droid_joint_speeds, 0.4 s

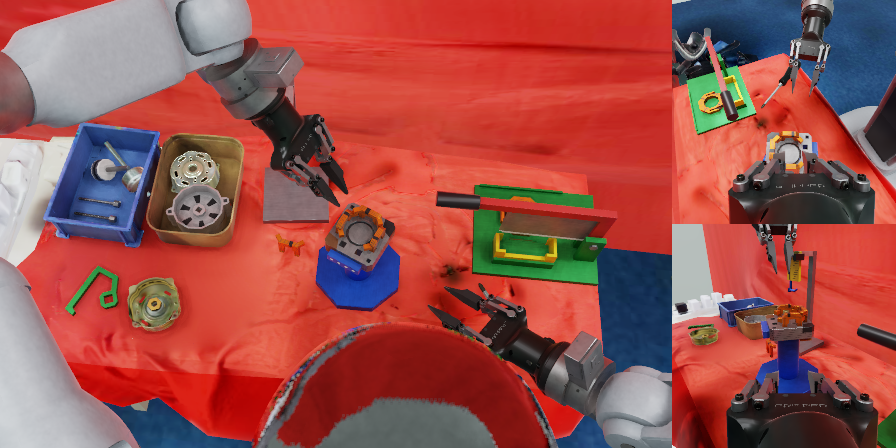R joints 26 29 -123 119 57 31 15, 374 -81 127, 54 77 -33, 82 -57 0, 35. L joints 133 53 -76 -82 -63 -5 65, 467 76 231, -23 -56 -80, -93 38 0, 21. Camera -33 21 1107, 46 5 -89, 12 -99 0

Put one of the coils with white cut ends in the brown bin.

[0.00, 0.00, 0.00, 0.00, 0.00, 0.00, 0.00, 0.67, 0.11, 0.12, -0.01, 0.15, 0.01, -0.05, -0.01, 0.79]
